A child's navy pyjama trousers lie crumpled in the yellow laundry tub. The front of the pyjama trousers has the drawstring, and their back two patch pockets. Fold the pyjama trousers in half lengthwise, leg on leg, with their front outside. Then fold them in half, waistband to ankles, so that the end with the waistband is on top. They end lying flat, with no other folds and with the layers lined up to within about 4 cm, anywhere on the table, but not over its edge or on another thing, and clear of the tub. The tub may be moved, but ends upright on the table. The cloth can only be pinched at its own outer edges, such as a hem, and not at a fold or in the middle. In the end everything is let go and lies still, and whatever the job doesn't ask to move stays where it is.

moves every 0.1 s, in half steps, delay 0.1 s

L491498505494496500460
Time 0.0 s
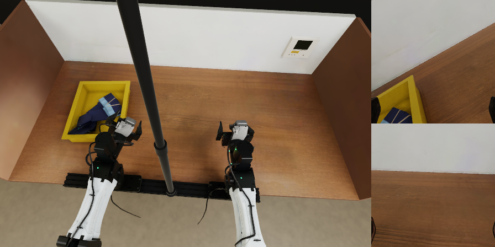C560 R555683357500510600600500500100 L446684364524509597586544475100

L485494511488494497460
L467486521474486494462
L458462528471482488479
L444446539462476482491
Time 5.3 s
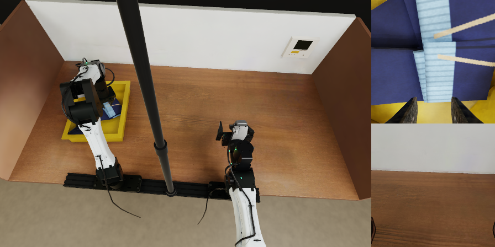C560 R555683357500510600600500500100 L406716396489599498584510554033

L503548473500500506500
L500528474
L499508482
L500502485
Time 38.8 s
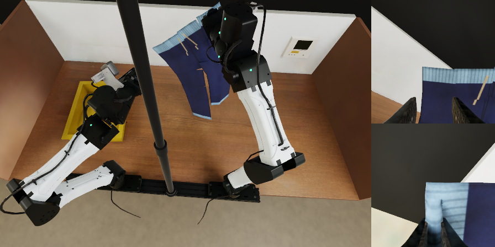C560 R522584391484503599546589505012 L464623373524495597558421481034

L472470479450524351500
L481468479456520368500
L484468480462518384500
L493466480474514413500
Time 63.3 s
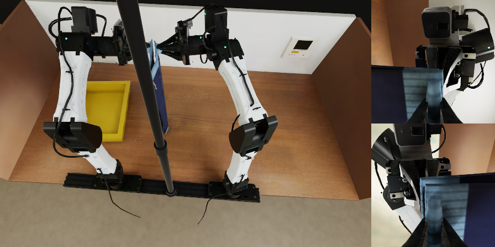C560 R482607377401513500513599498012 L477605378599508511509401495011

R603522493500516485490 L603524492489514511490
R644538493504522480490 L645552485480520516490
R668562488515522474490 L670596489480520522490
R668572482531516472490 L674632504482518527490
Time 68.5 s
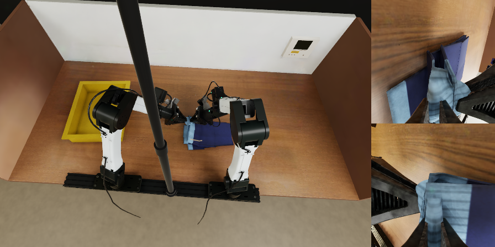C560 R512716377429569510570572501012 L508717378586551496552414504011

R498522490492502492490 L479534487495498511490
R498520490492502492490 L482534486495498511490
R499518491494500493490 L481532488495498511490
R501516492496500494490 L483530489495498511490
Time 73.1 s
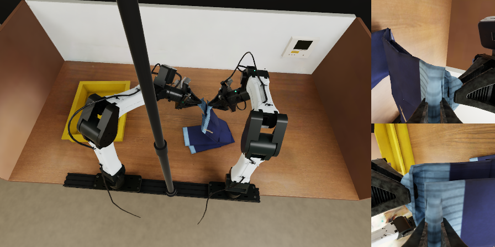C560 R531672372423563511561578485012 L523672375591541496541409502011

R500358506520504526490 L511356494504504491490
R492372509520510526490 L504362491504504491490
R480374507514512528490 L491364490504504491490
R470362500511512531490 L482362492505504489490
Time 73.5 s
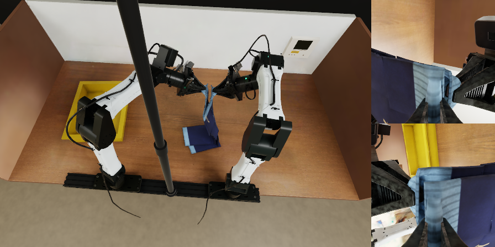C560 R531650373418554519553584490012 L525649374592539494539408502011

R453356498508506534490 L467366497507502488490
R440360494505500535490 L453376504508500486490
R426374495500492535490 L443392511508498486490
R423388498494486534490 L439402511509498484490
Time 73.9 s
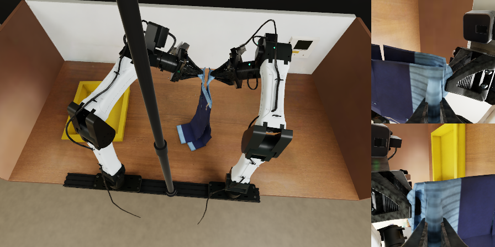C560 R525628374413542526543590497012 L518626373594534496534406499011

R418404509490480533490 L434414513510498482490
R416422519488476529490 L427424513508498482490
R413438520486478527490 L425434512508498482490
R415446516487480525490 L425438507510498482490
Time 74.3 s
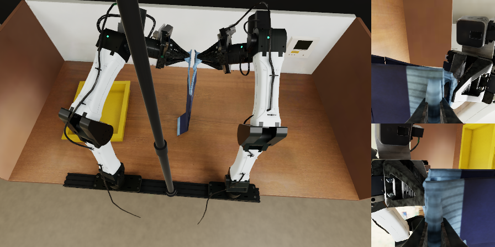C560 R512611375406529519531595507012 L506611375597526501526403496011

R418450509485482524490 L426442501510498482490
R421456508484484523490 L425442497510498481490
R427470508479486519490 L431448495508500482490
R434486502470488514490 L438452493507500483490
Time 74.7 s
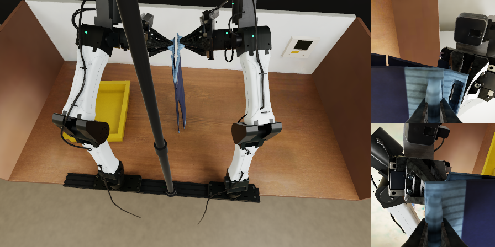C560 R498600378402517511519596519012 L493602378598517507518402493011

R442490497472490510490 L447464493504502486490
R448498500475492507490 L453474493500500489490
R459512504474494504490 L462484493499500491490
R466520509476496501490 L467492495499500493490
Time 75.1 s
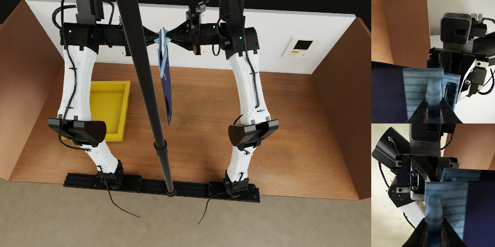C560 R488595377401510504510598515012 L483596378599510510511401492011

R472526510478498500490 L476502494
R475526509484498497490 L480510496495502496490
R478534510482500497490 L483514499
R481532509486500496490 L484518502496500498490
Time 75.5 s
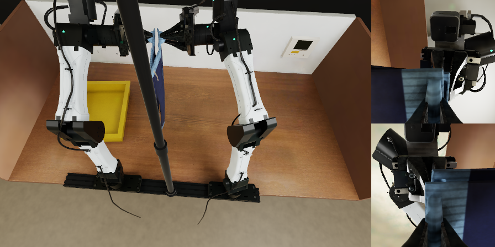C560 R485596377400509502509599509012 L479596377599509511510401494011

R482534512488500497490 L488520503
R484528506490500498490 L488524503496500498490
R488528503492500499490 L490526502
R492526499493500497490 L492526503
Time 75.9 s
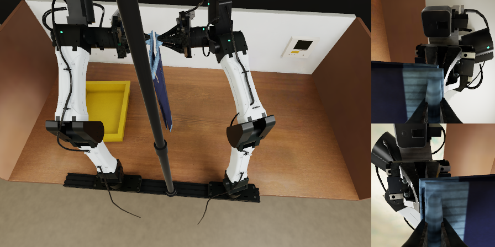C560 R482600379400510501510599505012 L478598377599509511510401495011

R496520494 L495528502
R497518492 L495528502
R497520492 L496526505
R496520494 L496524505
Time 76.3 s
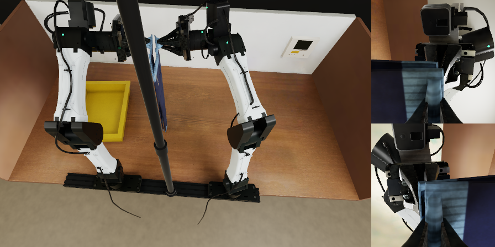C560 R482603379401510501510599502012 L477601377599509511510401496011

R496518494 L496522505
R496516494 L497520503
R496514494 L497518503
R498514495 L497518503
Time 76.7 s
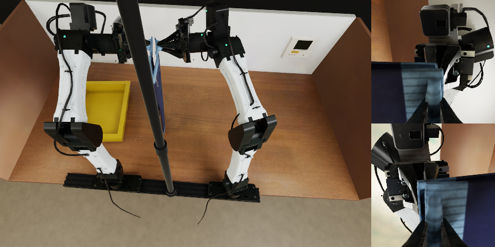C560 R482605379401511501511599502012 L477603377599509511510401496011

R498512495 L497516503
R498510495 L496514505
R498508495 L496514505
R498506495 L498512506
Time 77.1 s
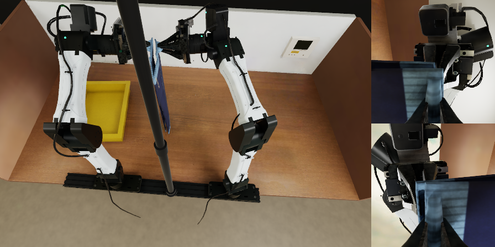C560 R482606379401511501511599502012 L477603377599509511510401496011

R498506495 L498512504
R498506495 L498510504
R497504497 L497506501
R496502498
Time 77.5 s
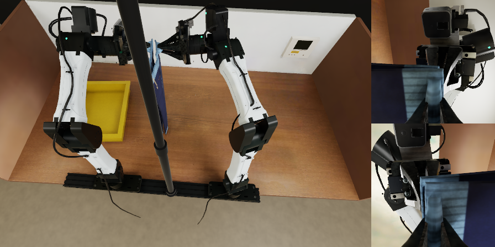C560 R482606379401511501511599501012 L477605378599509511509400496011

hold
hold
hold
hold
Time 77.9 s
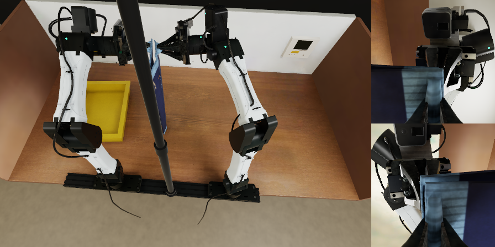C560 R482606378401511501511599502012 L477605378599508511509400496011

hold
hold
hold
hold
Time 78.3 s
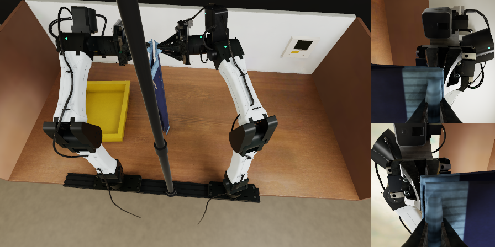C560 R482606378401511501511599502012 L477605378599508511509400496011

hold
hold
hold
hold
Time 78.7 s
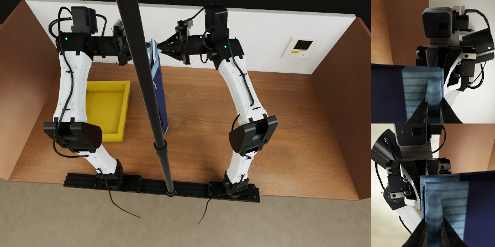C560 R482606378401511501511599502012 L477605378599508511509400496011

hold
hold
hold
hold
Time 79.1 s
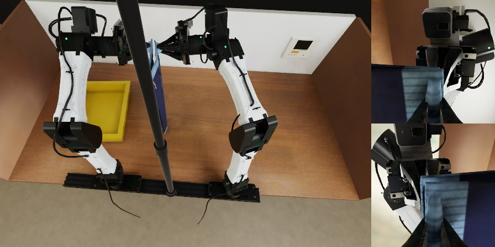C560 R482606378401511501511599502012 L477605378599508511509400496011

hold
hold
hold
hold
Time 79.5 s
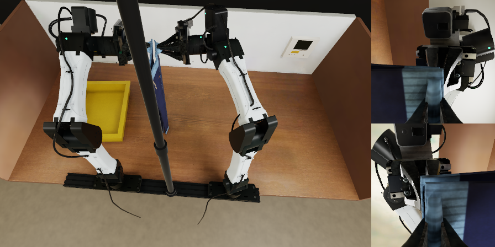C560 R482606378401511501511599502012 L477605378599508511509400496011

hold
hold
hold
hold
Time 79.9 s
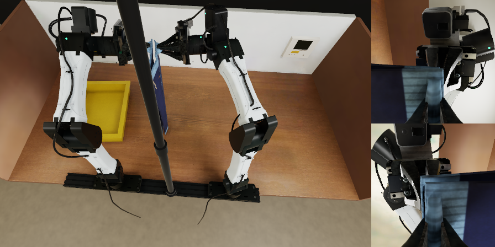C560 R482606378401511501511599502012 L477605378599508511509400496011

hold
hold
hold
hold
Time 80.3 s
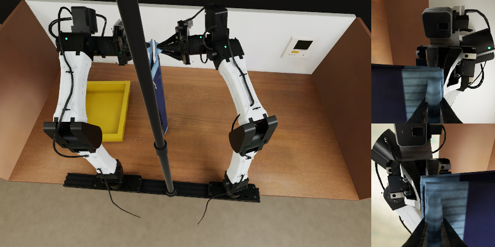C560 R482606378401511501511599502012 L477605378599508511509400496011

hold
hold
hold
hold
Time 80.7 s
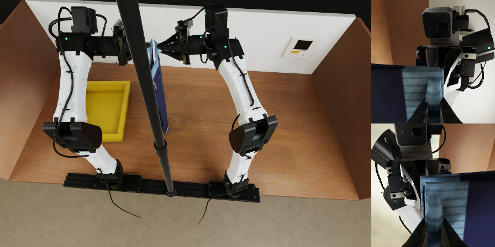C560 R482606378401511501511599502012 L477605378599508511509400496011

hold
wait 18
R525502498497504497490 L527502498497504503490
R550502495494508493490 L551502498493508506490
R602518489495514485490 L604526494489514511490
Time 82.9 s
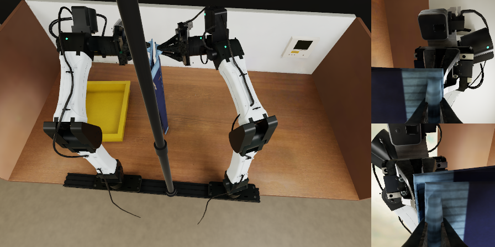C560 R482609378401513500513599496012 L478605377599509510509400496011

R650520485506520481490 L644550493487520516490
R671538481525522478490 L666592497480518522490
R669558485539518475490 L673620506485516526490
R668584488543522470490 L677646518485512531490
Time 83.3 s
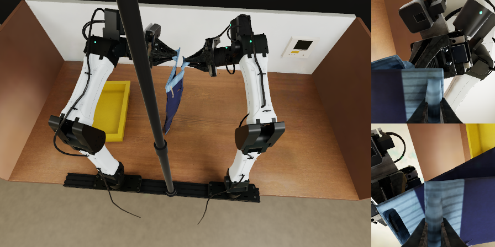C560 R507619375405529511525593473012 L501610372599514494514401492011

R669606495543528464490 L680658522489510532490
R680622489534532456490 L685660520494510530490
R686628481523534451490 L690660513499512528490
R683630482515524448490 L689652510501508522490
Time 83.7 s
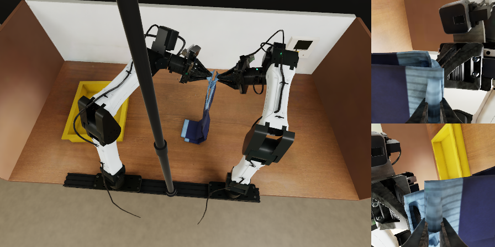C560 R537637373416543534536590477012 L531634371594528480527404494011

R677632482505516448490 L683636508505504515490
R669630485499504452490 L671620507505500509490
R667636486487498458490 L666614507505498509490
R633618489485494470490 L631596508501496507490
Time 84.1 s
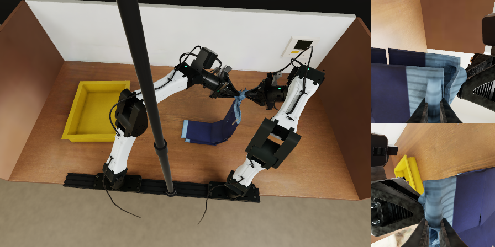C560 R567656371435561545555579472012 L561658370590535474534406490011

R601592488488492477490 L602574506502496505490
R555550493495492487490 L559534510501494503490
R529524497499494493490 L534506512503494499490
R517510501 L518498508503494499490
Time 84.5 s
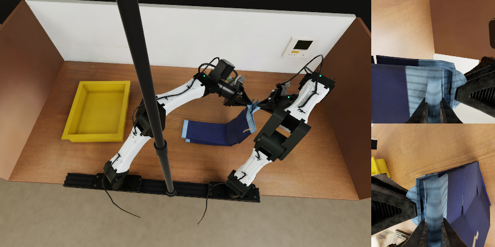C560 R581669369441571539564570467011 L575669370588538473537408490011

R516506504 L517504505
R515506506 L516506504
R515504506 L516506504
R513502505 L514506502
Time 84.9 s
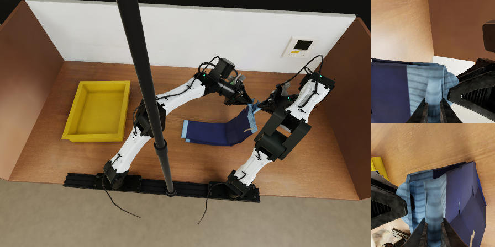C560 R582671368442572538565569468011 L575668371589538475537408490011

R508500506 L512510498
R505498504 L507508499
R501498503 L504504502
hold
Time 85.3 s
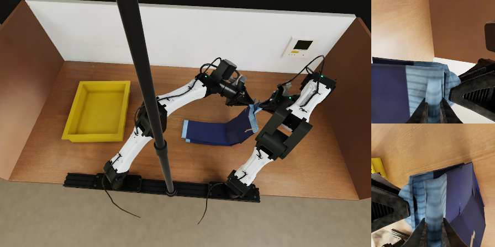C560 R583671369442572538565569468012 L577670371589539475537408490011

hold
hold
hold
hold
R480500502501494503490 L480500500500498500490
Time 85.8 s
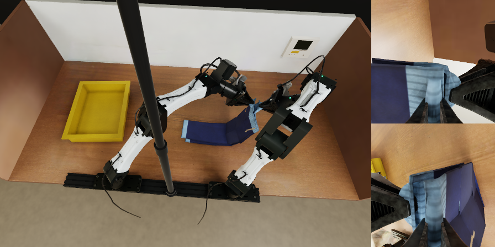C560 R583671369442572538565569469012 L577670371589538476537408490011

R462502503498488506490 L461502501500494500490
R418508504496478509490 L411512499496488505490
R378514505494468515490 L373498498496482505490
R349520503493466517490 L346488504498480504490
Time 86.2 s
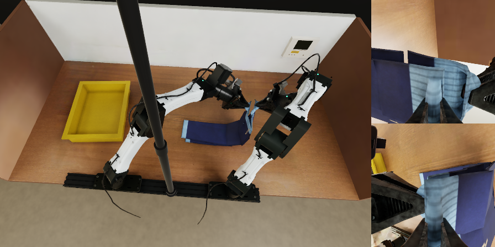C560 R577672370438571534566570473011 L571675370589539478539408492011

R344518499495472513490 L337486511499482502490
R343516497496482509490 L337504509499486502490
R343516492497490507490 L342522505499492502490
R351532489495496507490 L351546498497496501490
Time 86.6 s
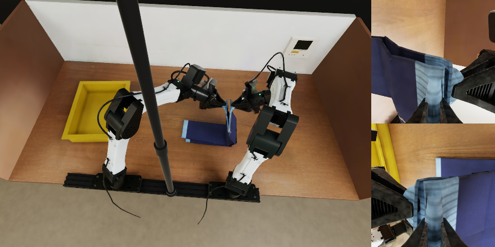C560 R552677374430568522567573488012 L546677374590542488542409499011

R357550485491500507490 L359560495
R371572482484502506490 L369576492501504498490
R378584481481504505490 L377584489501506498490
R396600480478506500490 L392594489503510499490
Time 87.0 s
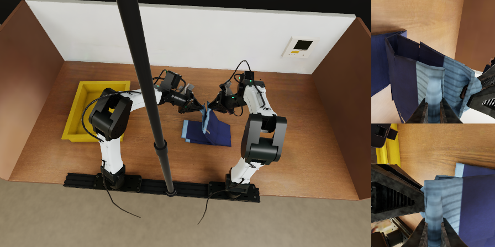C560 R529686377427565521567575498011 L523690377589544491545411505011

R408612481478506495490 L405604488506512502490
R432622480478508491490 L425614483503514508490
R450630479475510487490 L436622477501514513490
R472618475478510486490 L454602476503512512490
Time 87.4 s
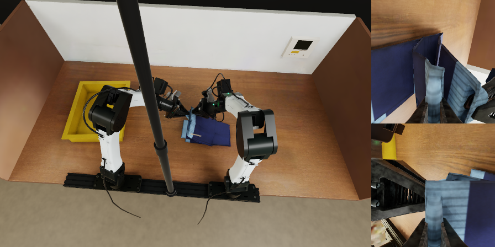C560 R513701379427565520566575500011 L509706379587548489549413504011

R483602478480508485490 L464586478505510513490
R492578477484508487490 L472566479503508512490
R496562479487506490490 L475554481502506512490
R500542478489506491490 L477538482500502511490
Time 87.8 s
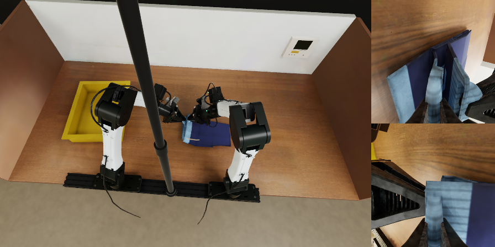C560 R509714378430569518569572495012 L506717378584552487553415499011

R500532478491504492490 L478534484498500510490
R500526478492502492490 L478534484495500511490
R500524478492502494490 L478534484495498511490
R503524477492502494490 L478532484495498511490
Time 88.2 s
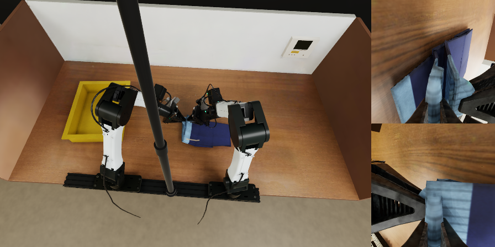C560 R509716379430570518570571494011 L506718378584552486552415497011

R503522477492502494490 L478530484495498511490
R501518481493502495490 L480528485494498508490
R502516486493502495490 L483524489494498508490
R505514489496502494490 L486522492496498509490
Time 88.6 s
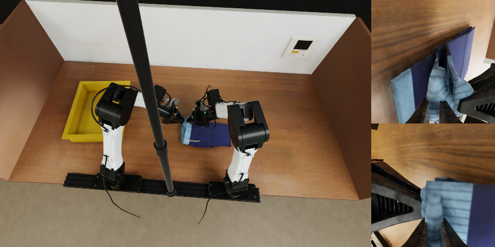C560 R508717377430570517570571492011 L505719377584552485552415497011

R508512492498502495490 L489520495497496507490
R509510493 L490518498499496508490
R510508498 L489518500499496508490
R508506501 L491514505499496508490
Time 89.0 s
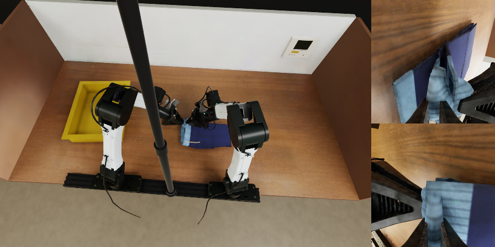C560 R507717375430570515569571492011 L505719376584552484552415498011

R508506501 L493514506501496509490
R508506501 L492512508501496507490
R508504501 L493510506501496507490
R496490505 L508486501499502493490
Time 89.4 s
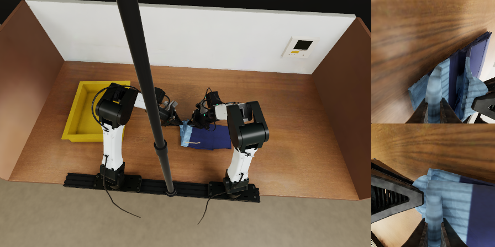C560 R510721374434574516573567489011 L501725376579560487560420500011

R486478512504496510490 L523464497501506483490
R485476511504496510490 L523464497501506483490
R485476511504496510490 L520466498502506486490
R486478512504496510490 L520466500502506486490
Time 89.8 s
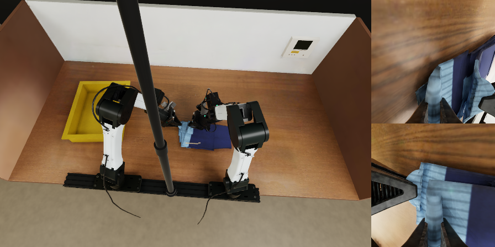C560 R510721374435575515574566488011 L501726377578561487562421502011

R488480512503498508490 L517466501502506486490
R493486510505498504490 L517468501502506486490
R498492506 L516470503503504488490
L514476504504504491490
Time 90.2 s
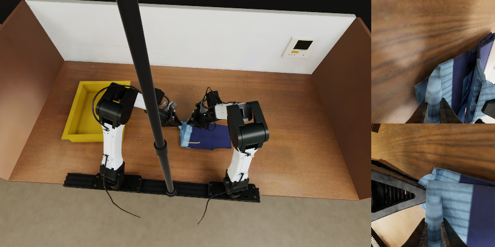C560 R509719375432572515572569490012 L501725376580558486559419502011

L509480504505502493490
L504486506506502496490
L502492505
L500498504
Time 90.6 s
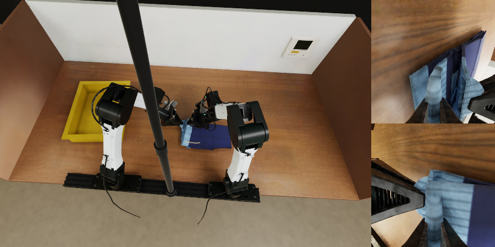C560 R509719375432572515571569490011 L503722376582556486556417500011

hold
hold
hold
hold
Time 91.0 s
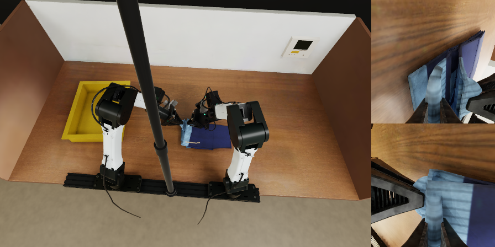C560 R509719375432572515571569491011 L503722376582556486556417500011

hold
R500494500 L498496499
R499490497 L498492495
R499482491 L498486490
R498478484 L497484481
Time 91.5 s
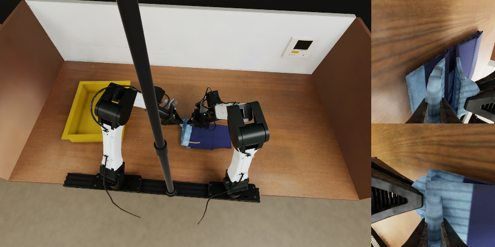C560 R509718375432572516571570491012 L503720377582555487556417498011

R499494476 L495502472494498504490
R500514470 L490522461491498505490
R500530463490502498490 L489538460487498505490
R502538460488502497490 L488542462486496507490
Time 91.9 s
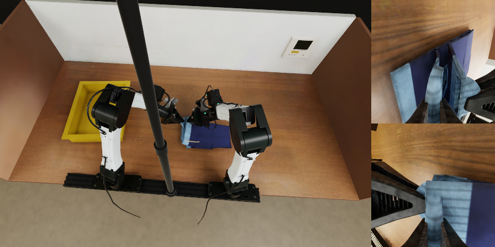C560 R508714375432570519571570495011 L504717376583554488554416494011

R502530468488502497490 L490532472489496506490
R503524473488502497490 L489530474486496507490
R502522475488502497490 L490526476486498507490
R502522475490502498490 L490524478488498508490
